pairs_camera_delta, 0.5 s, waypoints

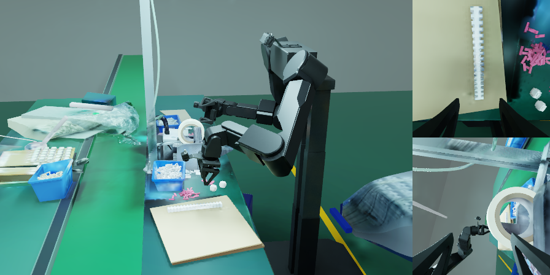R -27 -113 2199, -58 24 -78, -12 92 37, 74. L -3 153 1725, -17 90 39, -19 -42 89, 50. Camera 877, 0 -94 -34

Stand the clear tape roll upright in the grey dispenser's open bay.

done
